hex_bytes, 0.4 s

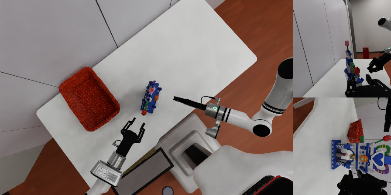R 141 677 56, -82 47 33, -48 -88 8, 18. L -36 592 -49, 49 11 86, 86 10 -50, 36. Camera 825, 0 100 9, 100 0 0

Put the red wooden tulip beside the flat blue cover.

82178C7E97BD7DFB8FB8080080080080080080063A
